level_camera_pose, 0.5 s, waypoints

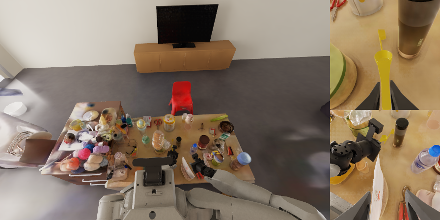R 204 1091 355, -35 71 62, 87 0 49, 45. L 55 1312 544, 5 60 80, 98 14 -16, 14. Camera 1395, -1 77 64, 100 2 0
R551773339465571562587500549045 L514828386505560580598514484014

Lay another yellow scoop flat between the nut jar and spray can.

R550773338465571561587500549046 L512834401493564576598517495007
